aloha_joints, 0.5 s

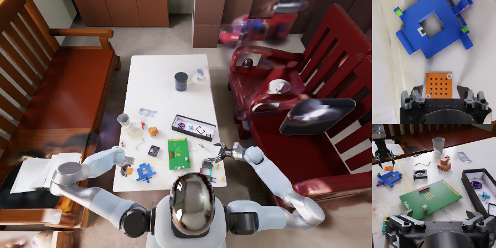R joints -52 17 11 113 47 -25 -39, 433 -163 212, 36 72 -60, 89 -45 0, 103. L joints 133 27 -61 -95 -16 11 43, 379 409 9, -1 0 -100, -98 19 1, 68. Camera -90 32 1383, 53 -3 -85, -3 -100 2
[2.313, 0.472, -1.061, -1.654, -0.284, 0.190, 0.759, 0.66, -0.910, 0.302, 0.186, 1.981, 0.823, -0.438, -0.672, 1.00]

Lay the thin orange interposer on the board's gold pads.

[2.321, 0.476, -1.066, -1.649, -0.288, 0.188, 0.751, 0.65, -0.910, 0.302, 0.186, 1.981, 0.823, -0.438, -0.672, 1.00]
